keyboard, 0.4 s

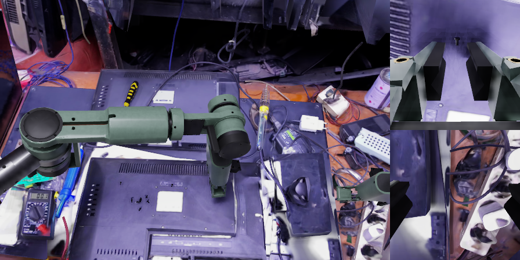R 403 844 366, 1 97 24, 100 1 -8, 75. L 51 864 412, 0 100 0, 13 0 -99, 19. Camera 967, 0 83 56, 100 0 0

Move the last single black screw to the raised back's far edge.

L> f6 s2 z2
